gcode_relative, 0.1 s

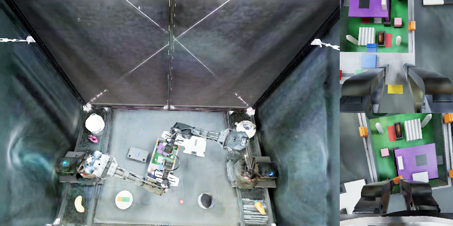R 140 -26 56, -18 9 -98, 40 92 1, 10. L -25 3 70, 53 -14 -83, -23 -97 1, 20. Camera -227 6 1251, 45 -1 -89, 2 -100 2

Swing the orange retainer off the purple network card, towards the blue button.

T1 G91 G1 X-1.4 Y-0.1 Z-0.2 A0.0 B0.1 C4.3 S0.0
